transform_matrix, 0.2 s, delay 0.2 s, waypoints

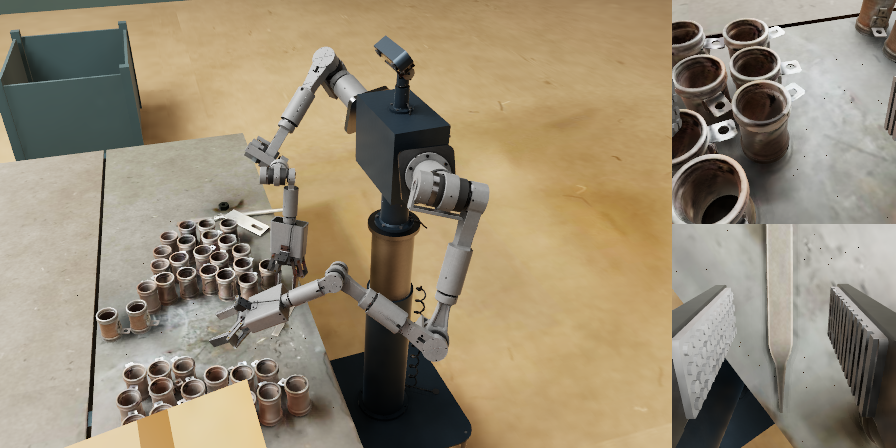R 379 119 98, 14 17 -98, 79 -61 0, 41. L 608 309 176, 83 -30 -47, -34 -94 1, 81. Base. Camera 708 1475 1260, -27 -78 -56, -94 33 0
right matrix: 0.593 0.794 0.135 0.379 0.776 -0.608 0.170 0.119 0.217 0.004 -0.976 0.098; gripper: 0.041
left matrix: 0.440 -0.340 0.831 0.608 -0.150 -0.941 -0.305 0.309 0.885 0.009 -0.465 0.176; gripper: 0.081
base: 0.000 0.000 0.000

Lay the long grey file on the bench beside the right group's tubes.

right matrix: 0.590 0.796 0.134 0.387 0.780 -0.605 0.161 0.128 0.209 0.009 -0.978 0.037; gripper: 0.040
left matrix: 0.440 -0.340 0.831 0.609 -0.140 -0.940 -0.311 0.309 0.887 0.021 -0.461 0.176
